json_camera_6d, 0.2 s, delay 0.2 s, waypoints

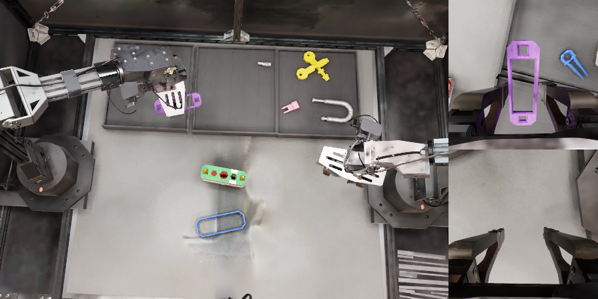R 284 66 971, -1 24 97, 93 35 -8, 49. L -120 -121 995, -2 24 97, -21 -95 23, 37. Camera 1061, 0 -23 -97
{"right": {"position": [0.284, 0.066, 0.971], "rotation": [0.363, -0.904, 0.226, 0.932, 0.354, -0.081], "gripper": 0.049}, "left": {"position": [-0.120, -0.121, 0.995], "rotation": [-0.977, 0.201, -0.067, -0.211, -0.949, 0.234], "gripper": 0.037}}

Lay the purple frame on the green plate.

{"right": {"position": [0.284, 0.065, 0.971], "rotation": [0.367, -0.901, 0.230, 0.930, 0.357, -0.082], "gripper": 0.049}, "left": {"position": [-0.089, -0.078, 0.982], "rotation": [-0.981, 0.185, -0.052, -0.192, -0.954, 0.229], "gripper": 0.000}}
